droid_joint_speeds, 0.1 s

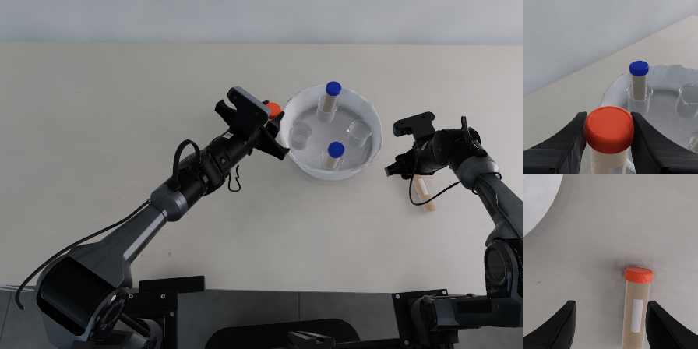R joints -2 92 -53 -1 44 -13, 319 -316 115, 22 -5 -97, 20 -98 9, 53. L joints -36 95 -62 45 -5 -36, 399 2 258, 70 -58 -42, -67 -74 -10, 34. Camera 4 37 959, 35 -1 -94, -7 -100 -2

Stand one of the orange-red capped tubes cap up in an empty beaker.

[-0.11, 0.65, -0.63, -0.04, 0.55, -0.08, 0.45, 0.21, 0.42, -0.31, 0.63, -0.88, -0.43, 0.77]
